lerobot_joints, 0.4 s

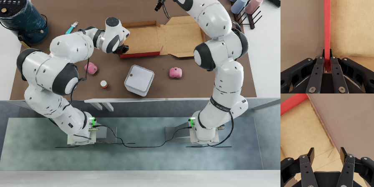R joints 25 30 -10 -73 25 109 -55, 681 -105 199, 0 35 -94, 91 -39 -14, 56. L joints -50 5 16 -135 -3 141 -34, 442 149 24, 0 0 -100, 8 -100 0, 10. Camera -156 16 1131, 27 0 -96, -1 -100 0
{"right_j1.pos": 24.6, "right_j2.pos": 30.3, "right_j3.pos": -10.0, "right_j4.pos": -73.4, "right_j5.pos": 25.3, "right_j6.pos": 109.1, "right_j7.pos": -55.5, "right_grip.pos": 64, "left_j1.pos": -49.9, "left_j2.pos": 5.4, "left_j3.pos": 16.2, "left_j4.pos": -134.6, "left_j5.pos": -2.8, "left_j6.pos": 141.1, "left_j7.pos": -33.9, "left_grip.pos": 11}

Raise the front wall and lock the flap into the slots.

{"right_j1.pos": 24.1, "right_j2.pos": 31.8, "right_j3.pos": -9.7, "right_j4.pos": -71.6, "right_j5.pos": 25.7, "right_j6.pos": 108.8, "right_j7.pos": -56.8, "right_grip.pos": 64, "left_j1.pos": -49.9, "left_j2.pos": 5.8, "left_j3.pos": 16.1, "left_j4.pos": -134.0, "left_j5.pos": -2.9, "left_j6.pos": 141.0, "left_j7.pos": -33.9, "left_grip.pos": 0}
